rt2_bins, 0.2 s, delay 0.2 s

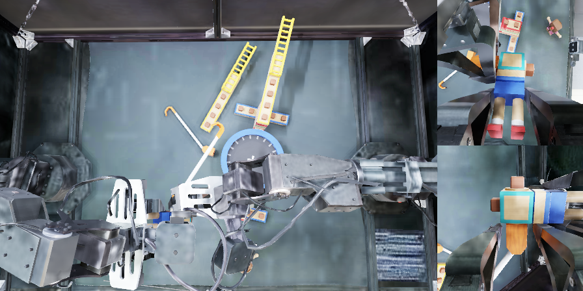R -51 62 323, -26 66 -71, 3 74 67, 33. L -74 98 343, 1 -32 -95, -100 0 -1, 30. Camera 0 -7 853, 11 1 -99, 0 -100 -1

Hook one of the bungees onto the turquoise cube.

0 126 129 127 128 128 128 113 130 127 128 128 128 129 255
